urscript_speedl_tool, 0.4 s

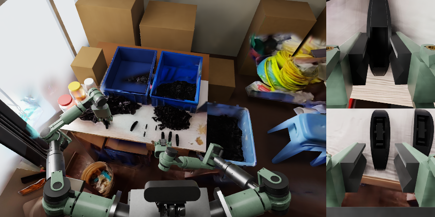R 17 1168 532, -1 70 71, 100 -1 1, 30. L -369 1168 673, 0 100 0, 100 0 8, 18. Camera 1188, 1 83 56, 100 -1 0

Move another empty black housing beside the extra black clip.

speedl(in_tool([0.000, 0.000, 0.000, 0.00, 0.00, 0.00]), a=5) # right
rq_move(148) # right
speedl(in_tool([-0.001, -0.003, -0.018, 0.00, 0.00, 0.00]), a=5) # left
rq_move(208) # left
